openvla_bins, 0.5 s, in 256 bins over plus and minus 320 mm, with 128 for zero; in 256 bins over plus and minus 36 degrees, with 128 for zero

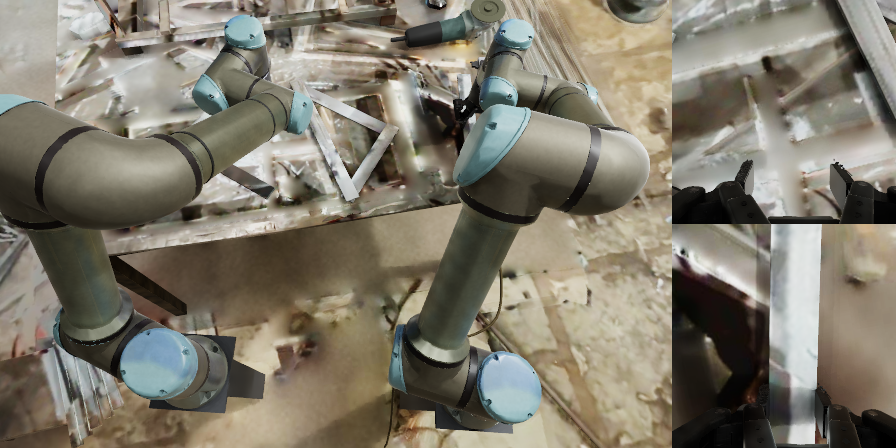R 368 -272 1186, -1 39 92, 100 2 0, 38. L -184 -248 1117, -1 39 92, 100 9 -2, 65. Camera 1017, 1 -39 -92

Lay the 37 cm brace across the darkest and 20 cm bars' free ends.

78 128 117 128 120 110 0 75 135 124 126 167 221 187
